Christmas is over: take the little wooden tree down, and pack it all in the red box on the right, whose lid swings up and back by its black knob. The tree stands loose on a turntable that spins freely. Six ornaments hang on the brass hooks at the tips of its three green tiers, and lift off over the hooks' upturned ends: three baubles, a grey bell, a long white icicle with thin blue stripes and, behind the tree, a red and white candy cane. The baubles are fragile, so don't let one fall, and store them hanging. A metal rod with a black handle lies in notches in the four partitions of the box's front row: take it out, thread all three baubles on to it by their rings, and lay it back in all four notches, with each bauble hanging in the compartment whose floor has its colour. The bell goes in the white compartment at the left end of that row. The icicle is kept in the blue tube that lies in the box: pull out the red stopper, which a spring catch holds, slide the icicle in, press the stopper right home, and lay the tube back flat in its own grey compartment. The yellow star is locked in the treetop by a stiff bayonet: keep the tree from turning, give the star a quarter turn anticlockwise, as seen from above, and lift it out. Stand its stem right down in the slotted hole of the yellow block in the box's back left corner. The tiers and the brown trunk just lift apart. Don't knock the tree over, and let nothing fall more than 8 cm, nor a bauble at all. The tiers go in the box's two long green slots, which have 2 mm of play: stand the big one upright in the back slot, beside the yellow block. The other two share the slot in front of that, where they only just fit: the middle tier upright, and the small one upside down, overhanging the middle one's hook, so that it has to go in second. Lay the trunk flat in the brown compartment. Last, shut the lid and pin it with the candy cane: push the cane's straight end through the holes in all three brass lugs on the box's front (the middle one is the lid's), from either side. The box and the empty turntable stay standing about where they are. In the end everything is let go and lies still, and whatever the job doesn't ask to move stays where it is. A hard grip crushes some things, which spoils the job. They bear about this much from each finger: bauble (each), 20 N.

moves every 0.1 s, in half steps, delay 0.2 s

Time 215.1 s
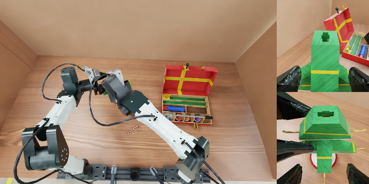C563 R469647336473567569593500535054 L461651349591518538538499408051

L500498500502500500460
L500496500502500500460
L500498500502500500470
L500498500502500500474
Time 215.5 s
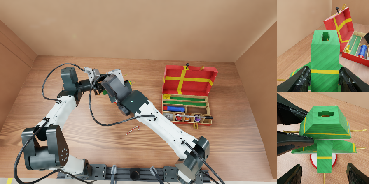C563 R469647336473567569593500535054 L461651349591518538539499408026

L500498500502500500474
L500498500502500500474
L502482494506502500490
L501468490510502501490
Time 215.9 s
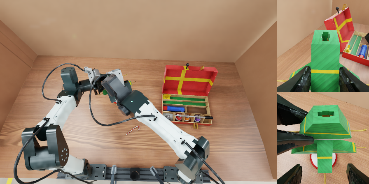C563 R469647336473567569593500535054 L461651349591518538539500408027

L503454484514502501490
L505442480518502501490
L505430476520502501490
L505426474522502501490
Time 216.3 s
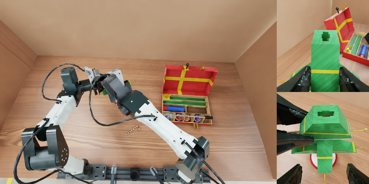C563 R469647336473567569593500535054 L461650348591518538539501408027

L506428472522502501490
L506430472520502501490
L505446476514502501490
L503460482510502501490
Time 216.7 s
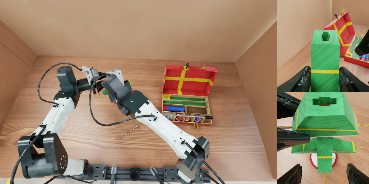C563 R469647336473567569593500535054 L461642346591515540539510408027

L455482476486496499490
L408492469466492498490
R493518524 L376488475468490500490
R489538549 L371476489486494503490
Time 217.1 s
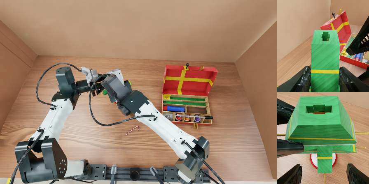C563 R469647336473567569593500535054 L456647341590523538542486410027

R483554563 L396494504500502504490
R488556567498502498500 L415508513510504507490
R493534560 L439502515521504509490
R493512554504502504500 L451496513518502507490
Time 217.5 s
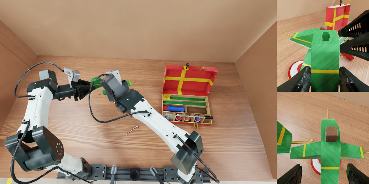C563 R465657342474569568593500536054 L438649337588531536546461420027

R498490538506500506500 L468486510516502503490
R502482528506500506500 L481482511516500501490
R505478522504502504500 L489478511514500499490
R507480518 L490476509512498497490
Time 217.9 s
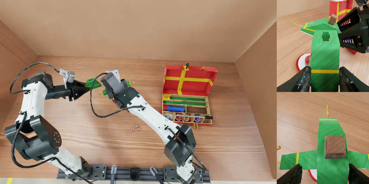C563 R464661346474568568593500536054 L433652338588533535546465418027

R507480518 L490476509512498497490
R509484518 L490476509510498497490
R507488514 L492478508508498496490
R504494508 L496482504504498496490
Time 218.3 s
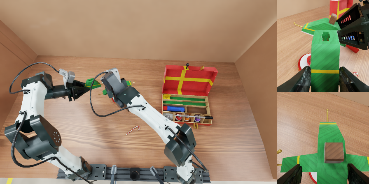C563 R464659348473567569593500536054 L432651338587534536546469417027

L500492502
L500496500
hold
hold
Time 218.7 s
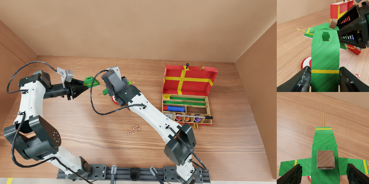C563 R464658349474567569594501535054 L432649339587532537546470417027

hold
hold
hold
R500500500500500500460
R500500500500500500460
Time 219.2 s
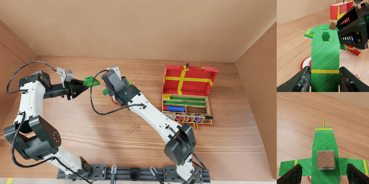C563 R464658349474567569594501535054 L432649339588531537546470417027

R500500500500500500467
R500500500500500500474
R500500500500500500474
R500500500500500500474
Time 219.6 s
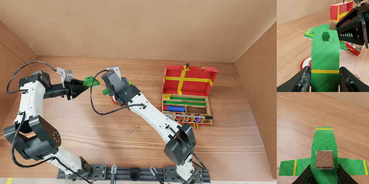C563 R464658349474567569594501535027 L432649339588531537546470417027

R502486498504500502490
R506472496506500504490
R508458494506500506490
R510444491509500510490
R511430489511500511490
R515418487513500513490
R517404485517500515490
R521392483517500515490
R519406485515502513490
R515426487513502511490
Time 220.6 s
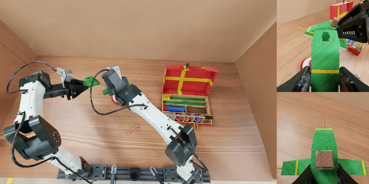C563 R465654348472565571593502536027 L432649339588531537546470417027

R559458487515526513490
R607478484517550515490
R651496480515572515490 L553510481478498497490
R670502487517584517490 L606518460456498494490
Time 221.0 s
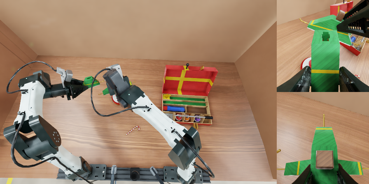C563 R469653346474562574595503530027 L432649339588531537546469417027

R672504489519590519490 L651520434429496490490
R672510487519592519490 L668510421417492488490
R671510485521592521490 L658512421411486489490
R671508485525592521490 L648524422405482491490
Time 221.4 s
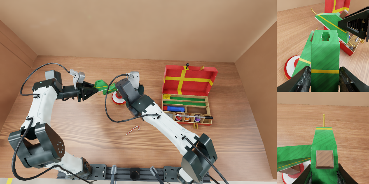C563 R493661344503560580600505492027 L451652334589537529544454423027

R671508481527592519490 L646532424403480491490
R669508479529592518490 L642532426404480495490
R667510475529592516490 L642534430404478495490
R665512473529592514490 L641538438408478497490
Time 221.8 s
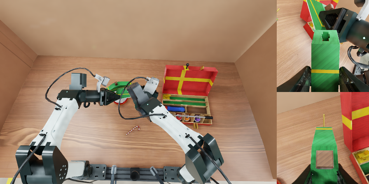C563 R517669343534558574587511452027 L477656323590542514542425449027

R663516473531592512490 L621540449404474503490
R659528475529590510490 L602544460400472507490
R655540476527588509490 L581548482401468515490
R649540478526586507490 L570540496405466519490
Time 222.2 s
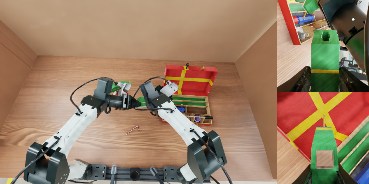C563 R543674340561557556556519419027 L500660313590543498543410488027

R639530482530584506490 L566524500413466521490
R634520489532582504490 L566518500415468519490
R604514494532566502490 L564522499415470521490
R580514496530554498490 L564526499415470521490
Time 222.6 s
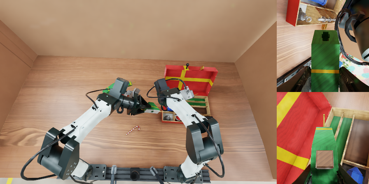C563 R567685336576559526515522404027 L511667313586549488550422537027

R546528498522532495490 L556524499427474518490
R526542501518518493490 L548518497437478513490
R514542497512508491490 L530506494460486508490
R511542483501506490490 L518498493478492503490
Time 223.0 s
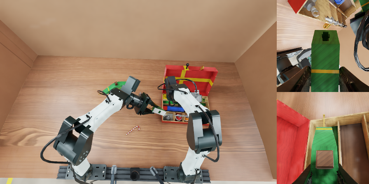C563 R576691337579560516494533406027 L520672314583551479549449571027

R513526481497504490490 L512492491490498501490
R513510483499504490490 L512492491
R513498483501504490490 L512494491
R511496485501504490490 L510498491
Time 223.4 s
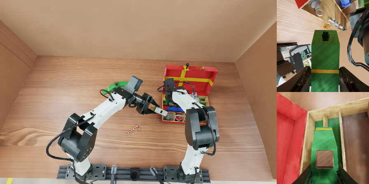C563 R576697337579560515493533406027 L521672314583551478547457577027

R511496485501504490490 L508498494
R511494485501504490490 L506498498
R511494487501502490490
R508494492502502492490
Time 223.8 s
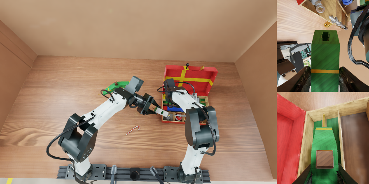C563 R576697336579559515493533406027 L522672313583550476547458577027

R506494494
R502494496
R500494498
R500494500
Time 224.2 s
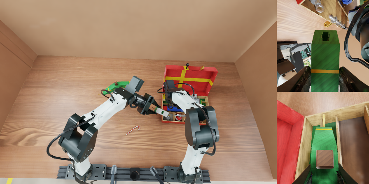C563 R577697335582556514493534406027 L522672313583550476548458577027

R500494502
R500494502
R500494502
R500494502
R500496502
R500496502
R500496500
R500496500
R500496494496500500490
R501496488492500500490
R501496488492500498490
R501496490494500500490
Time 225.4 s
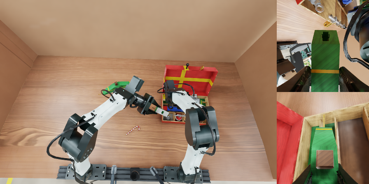C563 R577697334582556513494531405027 L522672313583550476548458577027

R501496488492500500490
R501498486490498499490
R494506494482498501490
R488516503474498501490
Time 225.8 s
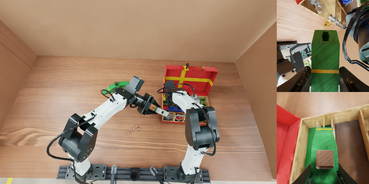C563 R577697333582556512493531405027 L522672313583550476548458577027

R493524510466498502490
R495540524466500506490
R499542526470500510490
R503542524477500511490
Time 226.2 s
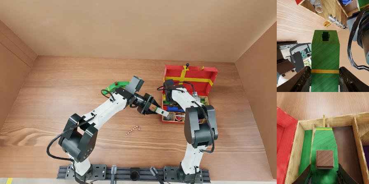C563 R577695333583556503493516401027 L522672313583550476548458577027

R503544518481500511490
R503548512483500515490
R505550510483500517490
R500540508485500515490
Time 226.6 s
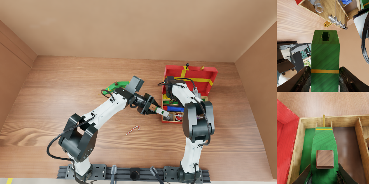C563 R579697335581559498492508401027 L522672313583550476548458577027

R500538508487498515490
R498540506491498517490
R498538506491500515490
R498534502491500511490
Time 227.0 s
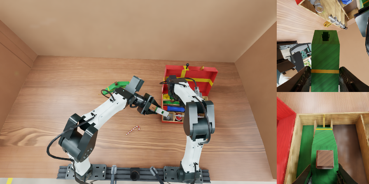C563 R580699335577563496492505400027 L522672313583550476548458577027

R496528504494500506490
R496528504494500506490
R496528504494500506490
R496528504494500506490
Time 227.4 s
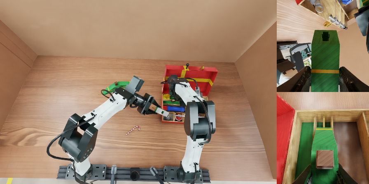C563 R580699335576565496492504400027 L522672313583550476548458577027

R496526504494500504490
R496518502
R498508502
hold
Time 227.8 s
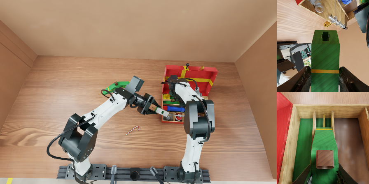C563 R580703336574567494491501400027 L522672313583550476548458577027

hold
R498500502500500500514
R498500502500500500510
R498500500500500500508
hold
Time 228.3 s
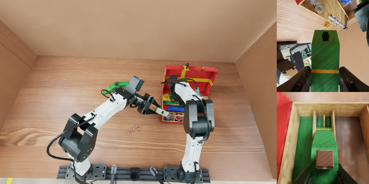C563 R580703336574567494491501400037 L522672313583550476548458577027

R500502496
R498502496
R496466496
R494430496500498500500
R488418501502482506500
R484416497505468512500
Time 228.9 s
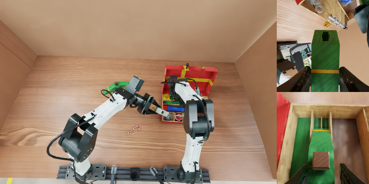C563 R580700334574566491491496400037 L522672313583550476548458577027

R479422483497448520504
R474438471487434525500
R468458462477422525506
R466472458473416525500
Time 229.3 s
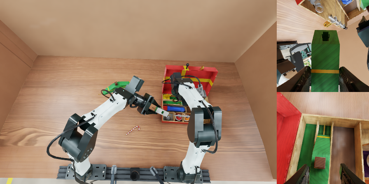C563 R579690334569572507509500400040 L522672313583550476548458577027

R464476458471412528505
R462476460473412527500
R458476462476410529505
R450478463478410529500
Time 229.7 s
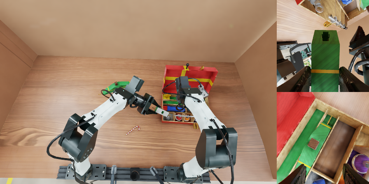C563 R574686328553582522547493412046 L522672313583550476548458577027

R442478463482410531505
R436478459482410531500
R432478464493408522500
R430478468505408514500
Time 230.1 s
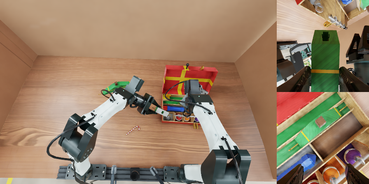C563 R569682322530591528579493439052 L522672313583550476548458577027

R432478470518408503500
R436476471528410494500
R438478469532410490500
R434480468531410488500
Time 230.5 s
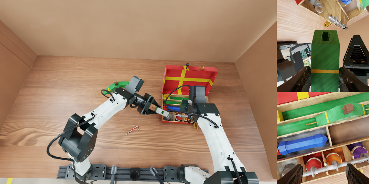C563 R561679318513589543597497476052 L522672313583550476548458577027

R428480468531410486500
R424480468533410486500
R422480468533410484500
R420480468535410484500
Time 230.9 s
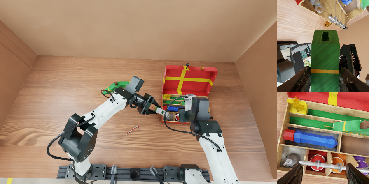C563 R555676314500580560598489514052 L522672313583550476548458577027

R418480468535408486500
R414480467537406486500
R414480465537408486500
R416478463537410486500
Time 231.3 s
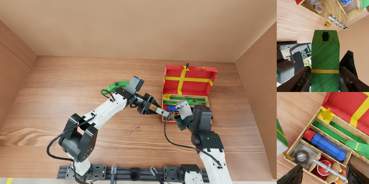C563 R546673310480571568584476549052 L522672313583550476548458577027

R426480466534420490500
R434482470532430492500
R453488477522450497500
R467490482516468501500
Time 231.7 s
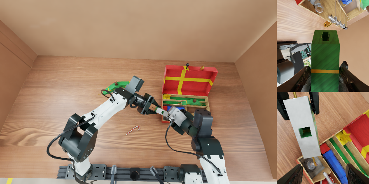C563 R536670306460564566558462572052 L522672313583550476548458577027

R477494487510480503500
R483496489508488506500
R487496489506490506500
R487498489504492506500
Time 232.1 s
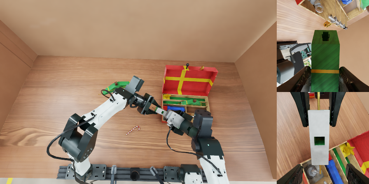C563 R534669305454561564549458576052 L522672313583550476548458577027

R489498491504494504500
R492500494
R496498498
hold
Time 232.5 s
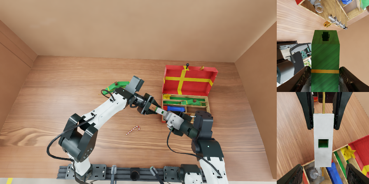C563 R533669304451559564548457576052 L522672313583550476548458577027

hold
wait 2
R485514517
R472528534498500500500
R468544536492502500500
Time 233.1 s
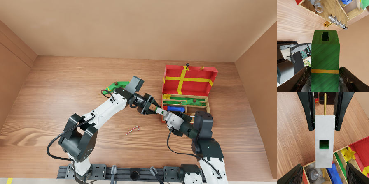C563 R532668305450557566547454575052 L522672313583550476548457577027

R474554531486506499500
R481548525488508499500
R487534523492508498500
R495526514492508498500
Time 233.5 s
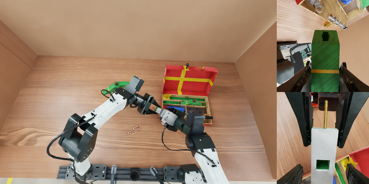C563 R526674311448557564545454577052 L522672313583550476548457577027

R500520506492508498500
R502514502494506500500
R502512502494506500500
R500510502494504500500
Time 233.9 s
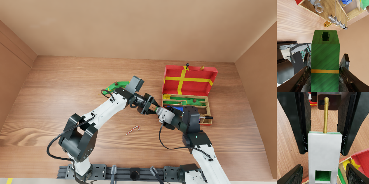C563 R525676313450558564546455577052 L522672313583550476548457577027

R500510502494504500500
R500508500
R500504500
hold
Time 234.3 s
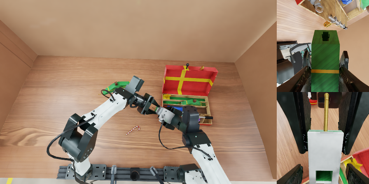C563 R525676313450559564547457577052 L522672313583550476548457577027

hold
hold
hold
hold
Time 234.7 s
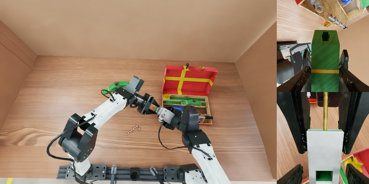C563 R525677313451559564548457577052 L522672313583550476548457577027

R500500500500500500460
R500500500500500500460
R500500500500500500468
R500500500500500500474
R500500500500500500474
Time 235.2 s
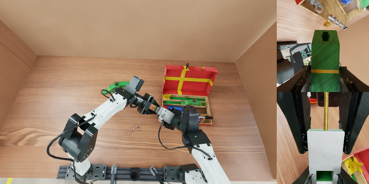C563 R525677313451559564548457577027 L522672313583550476548457577027

R500500500500500500474
L500500498500500500520
L500500498500500500520
L498500498500500500516
hold
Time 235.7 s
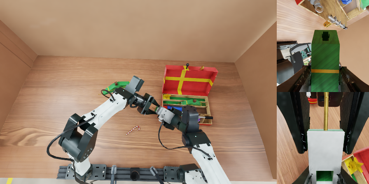C563 R525677313451560564548457577027 L522672313583550476547457577045

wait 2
L448478507502500500500
L399456516506500502500
L364450501530508498500
R508494506 L349448490558516493500
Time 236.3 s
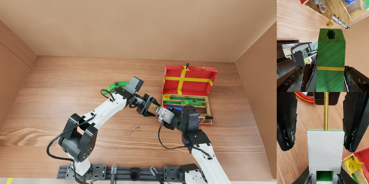C563 R524678312449560562546459578027 L516672311581551473549464579045

R542506536493500476490 L351464458574526492500
R576518566484494455490 L351488440576532496500
R595516595483486439490 L351504440576534500500
R600506607490476430490 L349508442576534502500
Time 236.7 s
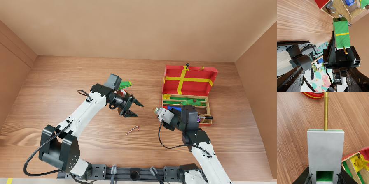C563 R529682314456571555545465582027 L492664307582555481552445566045

R600506605490472428490 L367508449572534502500
R602512601486472429490 L385508454568532502500
R585516582489474439490 L416510463556530503500
R565518563493478448490 L434512466544526506500
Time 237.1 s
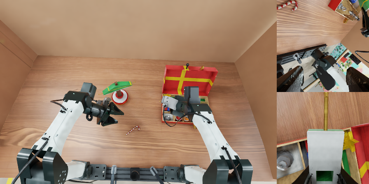C563 R544686329477589539525466591027 L469663299580559490557429541045

R546534540496484466490 L461512476530520504500
R536552528499490478490 L479512481518512505500
R523554519501494488490 L489510483508508504500
R516556503498496492490 L491508484
